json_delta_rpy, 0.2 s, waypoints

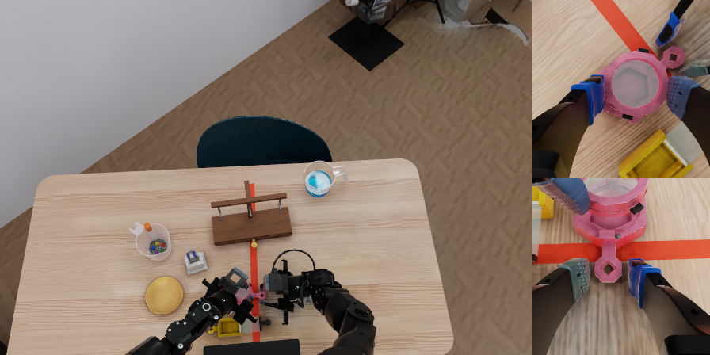R 248 -22 16, 5 78 -62, 100 -6 0, 34. L 249 38 57, 44 -37 -82, -64 -77 0, 52. Camera -29 -26 1299, 44 -2 -90, -6 -100 -1

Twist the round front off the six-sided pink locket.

{"right": {"grip": 0.36}, "left": {"position": {"x": 0.0, "y": 2.0, "z": 1.0}, "rotation": {"roll": -0.1, "pitch": 0.0, "yaw": -0.1}, "grip": 0.12}}
